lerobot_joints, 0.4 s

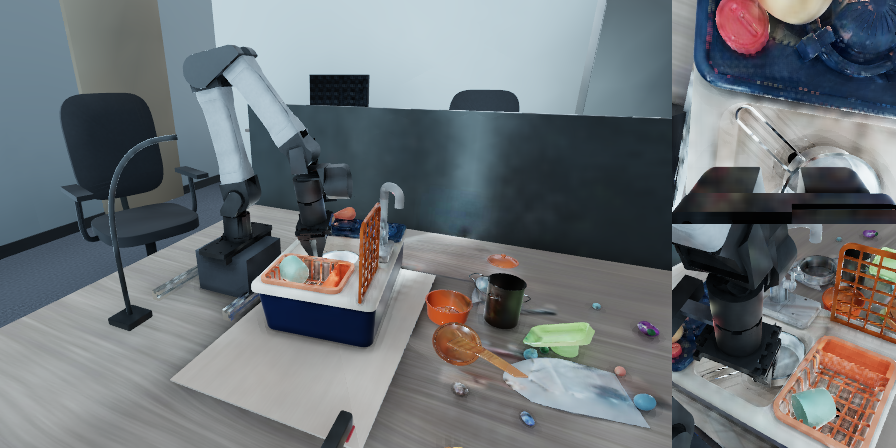R joints 10 78 26 -31 -10 -96, 197 20 -29, 8 19 -98, 95 27 13, 5. Camera 554 -705 369, -37 86 -35, 92 40 0
{"j1.pos": 9.8, "j2.pos": 78.5, "j3.pos": 26.4, "j4.pos": -31.4, "j5.pos": -9.9, "j6.pos": -96.2, "grip.pos": 6}

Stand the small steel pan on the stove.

{"j1.pos": 10.1, "j2.pos": 65.6, "j3.pos": 25.0, "j4.pos": -36.0, "j5.pos": -9.6, "j6.pos": -95.7, "grip.pos": 0}
